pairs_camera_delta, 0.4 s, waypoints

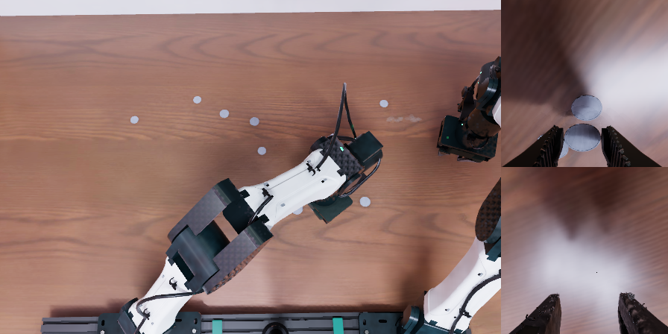R 427 -29 897, 3 35 94, 95 29 -14, 38. L 144 78 893, 4 34 94, 60 74 -30, 21. Camera 906, -4 -33 -94

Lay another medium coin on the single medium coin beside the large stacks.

R: position x=+0 y=+0 z=+0 grip=+1 | L: position x=+8 y=+3 z=+14 rotation rx=+0.5 ry=+0.7 rz=+0.3 grip=-10
